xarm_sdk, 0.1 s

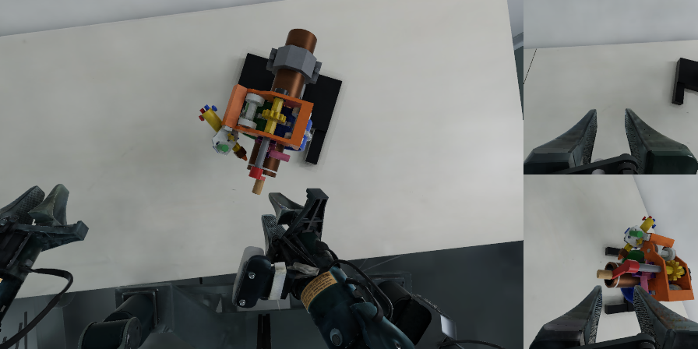R 250 -28 291, 56 36 -74, 82 -31 48, 37. L 291 316 292, 74 3 -67, 4 -100 -1, 34. Camera 296 -17 696, 2 1 -100, -5 -100 -1
right.set_servo_cartesian([250.0, -28.2, 291.5, 147.4, -27.9, 86.1])
right.set_gripper_position(314)
left.set_servo_cartesian([291.1, 315.8, 291.6, -179.5, -47.8, 1.7])
left.set_gripper_position(290)

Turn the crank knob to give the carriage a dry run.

right.set_servo_cartesian([248.2, -25.0, 289.5, 140.6, -20.8, 97.1])
right.set_gripper_position(304)
left.set_servo_cartesian([291.0, 316.1, 291.5, -179.5, -47.8, 1.8])
left.set_gripper_position(294)
